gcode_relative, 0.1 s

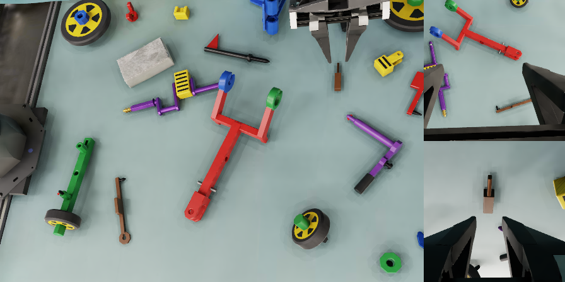R 166 -202 55, -47 0 -88, 4 -100 -2, 21. L -4 204 385, -1 -76 -65, -100 -3 5, 67. Camera -244 -205 707, 34 29 -89, 10 -96 -27

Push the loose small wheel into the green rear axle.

T1 G91 G1 X-3.7 Y3.9 Z2.6 A1.2 B0.0 C3.9 S21.5
T2 G91 G1 X-3.7 Y-2.6 Z-12.0 A1.8 B2.7 C1.9 S60.4
